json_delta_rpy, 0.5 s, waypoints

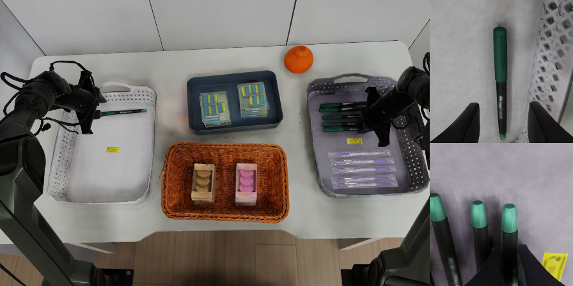R 391 -372 20, 1 17 -99, -100 1 -1, 9. L 464 350 76, 31 -16 -94, 95 1 31, 32. Camera -2 1 864, 40 4 -92, -3 -100 -6

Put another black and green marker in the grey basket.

{"right": {"position": {"x": -3.3, "y": -0.7, "z": -2.3}, "rotation": {"roll": 0.0, "pitch": 0.2, "yaw": 0.5}, "grip": 0.01}, "left": {"position": {"x": 0.0, "y": 0.1, "z": 0.0}, "rotation": {"roll": 0.1, "pitch": -0.1, "yaw": -0.1}, "grip": 0.33}}
